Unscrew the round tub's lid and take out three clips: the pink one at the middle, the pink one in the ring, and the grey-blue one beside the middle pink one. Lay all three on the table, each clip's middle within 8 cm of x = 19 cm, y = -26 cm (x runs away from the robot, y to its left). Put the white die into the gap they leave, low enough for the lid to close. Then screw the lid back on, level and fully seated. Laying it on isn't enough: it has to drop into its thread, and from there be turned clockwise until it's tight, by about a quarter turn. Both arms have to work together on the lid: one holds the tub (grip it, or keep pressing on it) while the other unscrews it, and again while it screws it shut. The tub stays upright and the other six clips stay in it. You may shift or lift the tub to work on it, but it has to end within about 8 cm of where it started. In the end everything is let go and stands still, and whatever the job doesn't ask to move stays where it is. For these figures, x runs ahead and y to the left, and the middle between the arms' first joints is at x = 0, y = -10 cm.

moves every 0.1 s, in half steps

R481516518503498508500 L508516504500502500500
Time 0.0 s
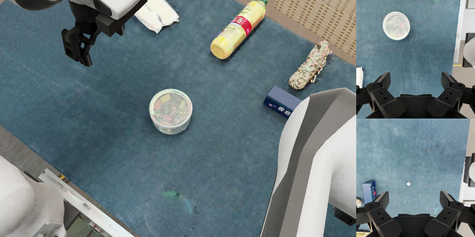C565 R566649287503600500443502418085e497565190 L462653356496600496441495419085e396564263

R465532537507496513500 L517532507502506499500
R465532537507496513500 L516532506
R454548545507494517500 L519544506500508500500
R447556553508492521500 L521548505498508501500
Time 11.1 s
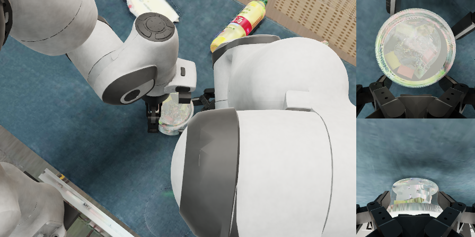C565 R501718349436572526464502407080e524576271 L482717352493600498504498400080e437562309

R450514506497496507500 L548490481503454498500
R451514503497496507500 L544490483503454498500
R455514503497496507500 L544490483503454498500
R457514501497496507500 L543490484503452498500
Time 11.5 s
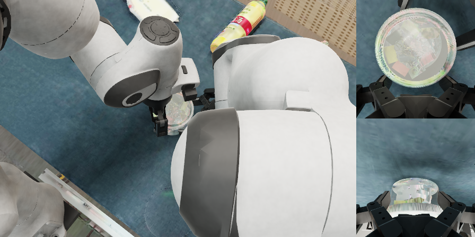C565 R501718349436572526464502407080e524576271 L483717349491600497529500404080e437562308

R460514499497496507500 L541490485502452496500
R462514498497496507500 L541490485502450496500
R463514497497496507500 L541490488503450493500
R467514494497496507500 L541490488503448493500
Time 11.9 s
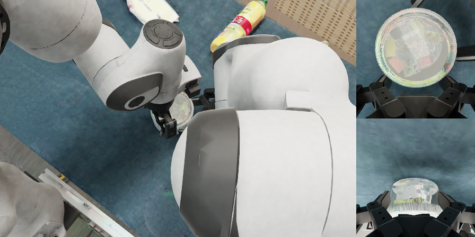C565 R501718349436572526464502407080e524576271 L484717347491599496552501415080e437562308

R468514496497496507500 L540490491503454493500
R469514495497496507500 L539490492501458494500
R469514495497496507500 L535492497500472493500
R469514495497496507500 L533494501500484493500
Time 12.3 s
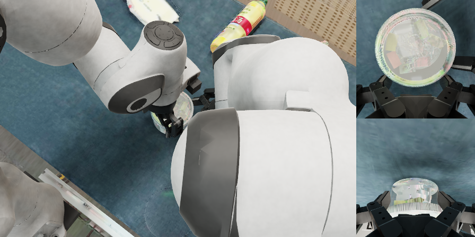C565 R501718349436572526464502407080e524576271 L485716345492600495567502426080e437561307

R469514495497496507500 L530496504501492494500
R469514495497496507500 L528496505501494494500
R469514495497496507500 L528496505501496494500
R469514495497496507500 L528496505501498494500
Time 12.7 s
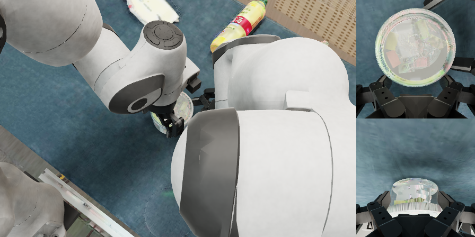C565 R501718349436572526464502407080e524576271 L485716345492600494569501428080e437561307

R469514495497496507500 L528496505
R469514495497496507500 L526496506
R468514493497496507500 L526496506
R468514493497496507500 L526496506
R490514493497496507505 L512496499502502496505
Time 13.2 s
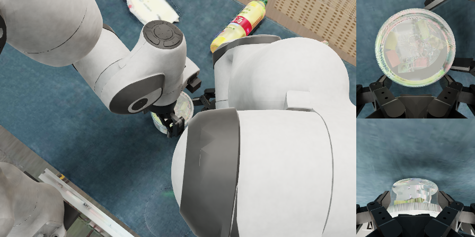C565 R502718349436572526464502407080e525576271 L486716345493600494570501428080e437561306

R511514492497496507505 L497496492502502496505
R526512491496492505505 L485496489502508496505
R543512494496488501500 L467498484500512497500
R540508501495478493500 L460496492500528497500
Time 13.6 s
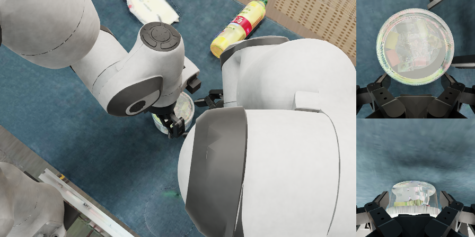C565 R505718348435572524467501406085e526576271 L486716344495600496568500427085e436561306

R533504511495472489500 L457494501500542497500
R519498523492468486500 L459492512502552496500
R509494530493468483500 L461492518502554496500
R505496531493466483500 L463494521502556496500
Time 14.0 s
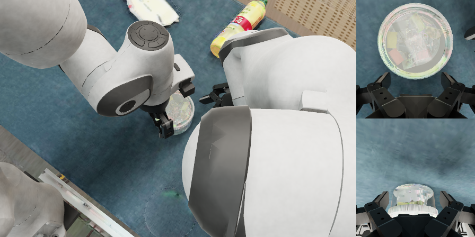C565 R509716349437577513482502402085e526576271 L483715346497600498550500413085e433560305

R504498529494468482500 L466494522503554498500
R503504522495476486500 L470498516502542499500
R505506521493478487500 L473498514502538499500
R506508518493478487500 L475498513500536500500
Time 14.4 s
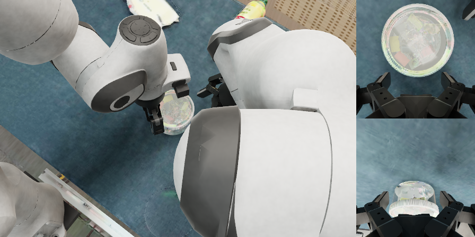C565 R509714351442581505495502400085e525576271 L481714349498600499531500405085e431560305

R507508520493478487500 L475498513500538500500
R504510519495484489500 L475500510500530500500
R504512519495484489500 L477500512500530500500
R504514519493482487500 L479500512499530498500
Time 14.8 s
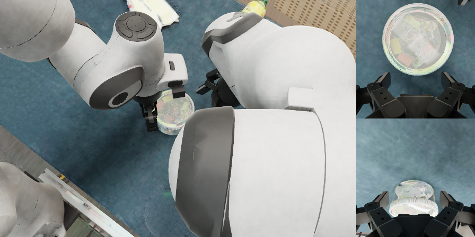C565 R510713352445584500503502400085e524576271 L480713351499600500517500401085e431560305

R504514517495486489500 L479500508500524500500
R503516518494490492500 L481500504500516500500
R503518515494494495500 L483502500500510500500
R504520512495496496500 L484502499498508501500
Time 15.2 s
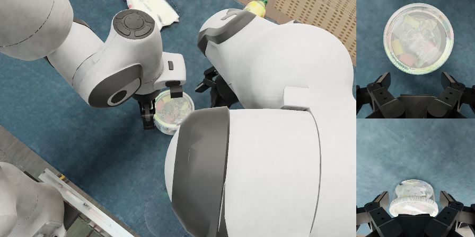C565 R510712353447585498507503400085e523576272 L480713352500600501511501401085e430560305

R505522511495496496500 L482504498498506501500
R505522511495496496500 L482504498
R503520510495498496500 L483502497
R500514510 L488502497
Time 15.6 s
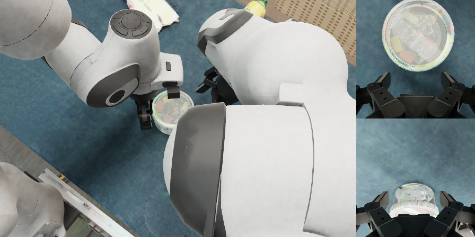C565 R511714353448586496508501400085e523578273 L478713352499600500509500400085e430559305

R497506507 L493500497
hold
R502494499
R502494496
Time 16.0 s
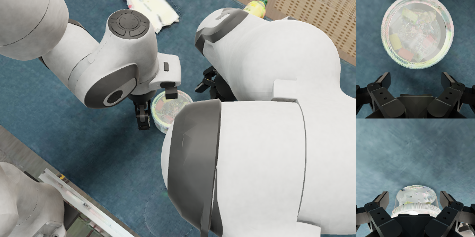C565 R510716355449586495509500400085e522579275 L477713352499600500508500400085e430559305

R502494496
R499494496
R499494496
R499494496
R499494496
R499494496
R499494496
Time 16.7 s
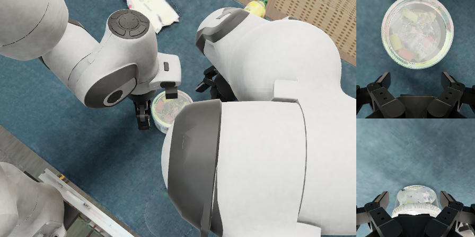C565 R511715355449586496508500400085e522579275 L477713352500600500508500400085e430559305

R499496496
R501498494
R500500493
R499500496
